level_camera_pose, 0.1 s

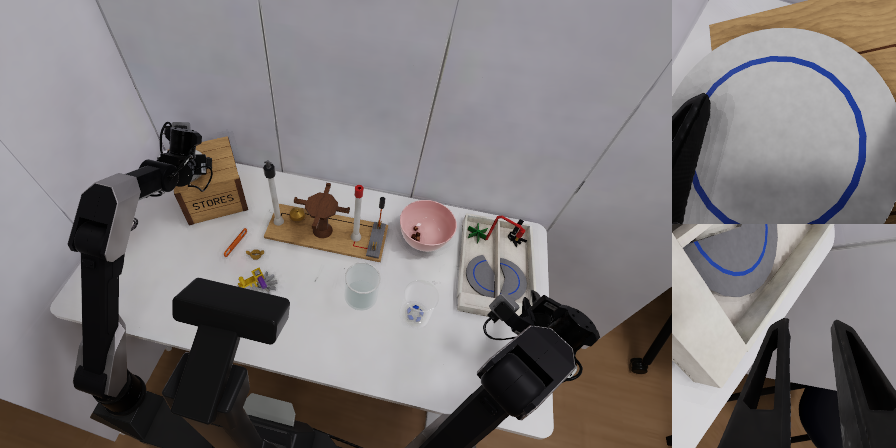R 434 855 421, 23 42 88, 43 -85 30, 19. L -396 805 802, -23 56 79, 97 18 16, 98. Camera 965, 0 81 59, 100 0 0
R609714355523542588543415530019 L401701451477556579597518516098

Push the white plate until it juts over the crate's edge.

R609714355523542588544415530020 L402701451476556579597518516098
